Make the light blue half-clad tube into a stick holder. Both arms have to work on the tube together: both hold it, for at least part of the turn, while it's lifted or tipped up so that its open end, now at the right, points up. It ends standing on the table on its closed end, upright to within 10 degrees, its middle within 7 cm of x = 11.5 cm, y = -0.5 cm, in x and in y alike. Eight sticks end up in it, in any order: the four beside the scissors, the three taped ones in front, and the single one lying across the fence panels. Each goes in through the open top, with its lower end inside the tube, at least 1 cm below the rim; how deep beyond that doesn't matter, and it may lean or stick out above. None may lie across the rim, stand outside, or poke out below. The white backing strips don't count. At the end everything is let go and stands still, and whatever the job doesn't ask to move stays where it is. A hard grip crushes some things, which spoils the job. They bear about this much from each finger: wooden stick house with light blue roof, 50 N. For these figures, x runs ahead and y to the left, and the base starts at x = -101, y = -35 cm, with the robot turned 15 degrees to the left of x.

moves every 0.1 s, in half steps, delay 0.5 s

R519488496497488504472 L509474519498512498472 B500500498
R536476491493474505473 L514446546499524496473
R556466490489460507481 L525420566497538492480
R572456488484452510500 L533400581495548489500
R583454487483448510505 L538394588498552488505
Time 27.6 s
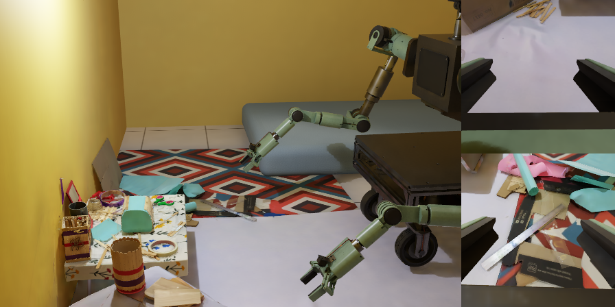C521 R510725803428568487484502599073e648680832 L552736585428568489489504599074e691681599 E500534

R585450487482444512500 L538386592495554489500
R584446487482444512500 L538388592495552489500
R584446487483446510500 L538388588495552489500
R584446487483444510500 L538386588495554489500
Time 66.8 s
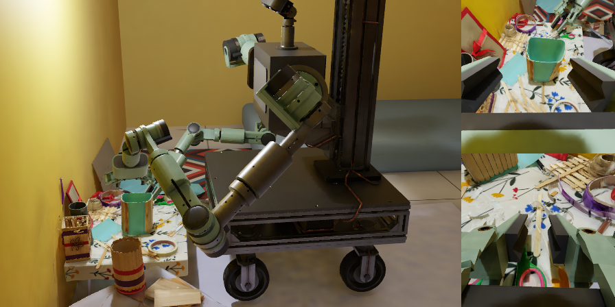C521 R421717710454558433418501557022e537679778 L420669632481565574597501525068e482641512 E500558

R495504493500500500487
R495504493
R497504494e492500513
R497504494e492500517
R495504495
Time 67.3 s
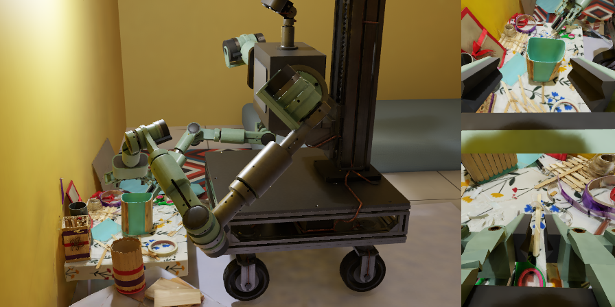C521 R421717710454557432418501557000e537680778 L420669632481565574597501525068e482641512 E500558

R495502495
R495502493
R495504493
R497502496
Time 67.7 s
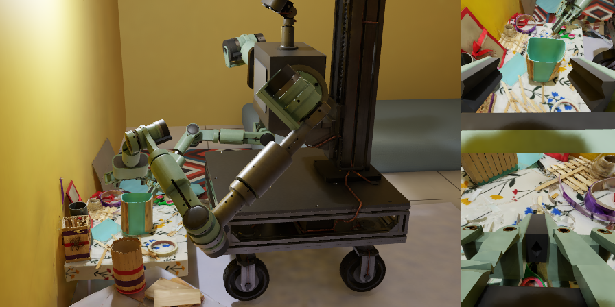C521 R420718708454558433418500557000e535680779 L420669632481565574597501525068e482641512 E500558

R500504498
R500508500e498500514
R500506500e498500516
R502506500
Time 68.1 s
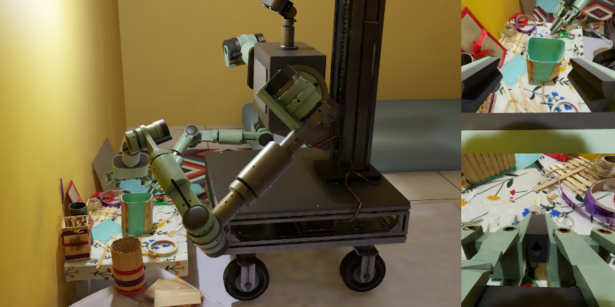C521 R419718707454557433418500557000e534680779 L420669632481565574597501525068e482641512 E500558

R500508500
R500506500
R500504500
R500506500
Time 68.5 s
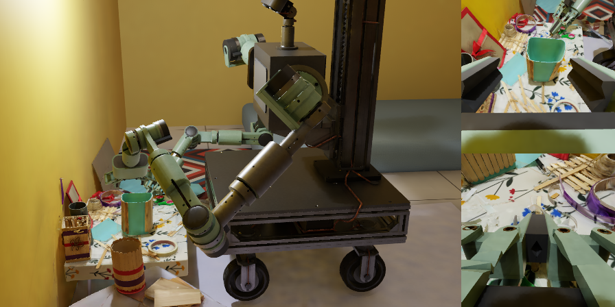C521 R419719707453557433418500557000e534680780 L420669632481565574597501525068e482641512 E500558

R500506500
R500506500
R500508498
R502506498
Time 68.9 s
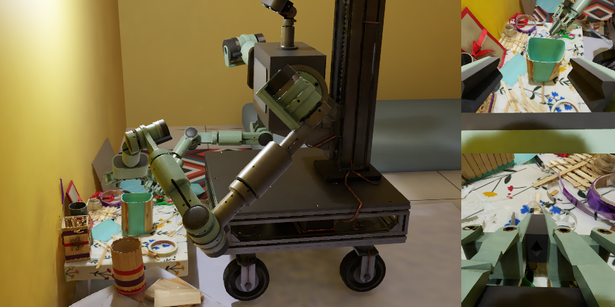C521 R419721707453557433418500557000e534680780 L420669632481565574597501525068e482641512 E500558

R500500500
hold
R502500500
R502498500
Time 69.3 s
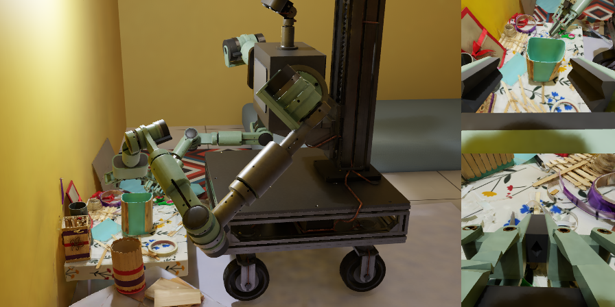C521 R418721707453557432418501557000e534680780 L420669632481565574597501525068e482641512 E500558

hold
hold
R502502500
R502504500
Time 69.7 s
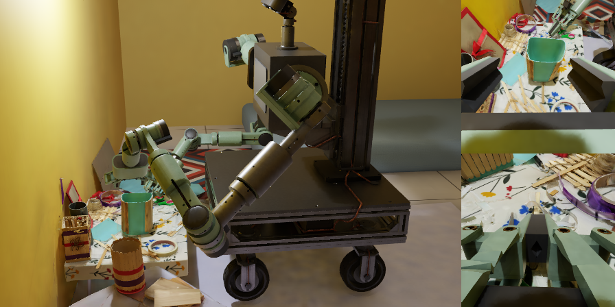C521 R418721707453557432418500557000e534680780 L420669632481565574597501525068e482641512 E500558

R501504506500498500500
R500502512500494500500
R497500520500490500500
R497502526502490500500
R496502530502490500500
R496502530500488500500
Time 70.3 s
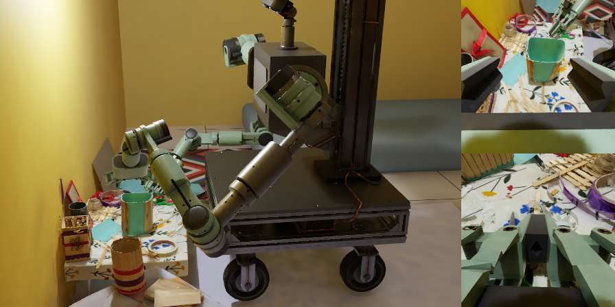C521 R419721707454556431417501556000e533680782 L420669632481565574597501525068e482641512 E500558

R496502530500488500500
R496502530500488500500
R496502530500488500500
R496502528500490500500
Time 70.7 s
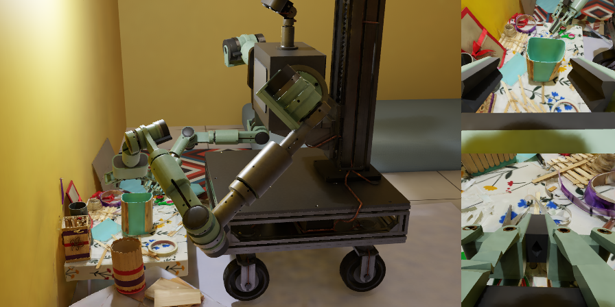C521 R418721712460557428413500549000e528680788 L420669632481565574597501525068e482641512 E500558

R496502528502490500500
R496500530502488500500
R496502530500488500500
R496502530500488500500
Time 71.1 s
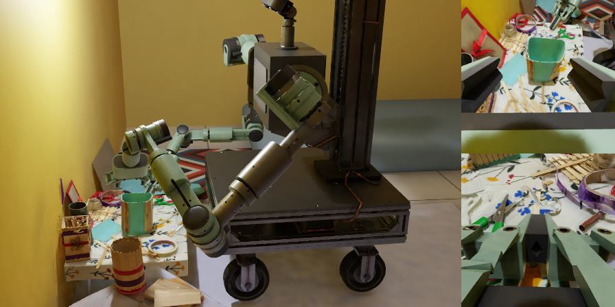C521 R417721718466556424409500541000e522679795 L420669632481565574597501525068e482641512 E500558

R497500524500490500500
R498502518500494500500
R499488508
R499474504
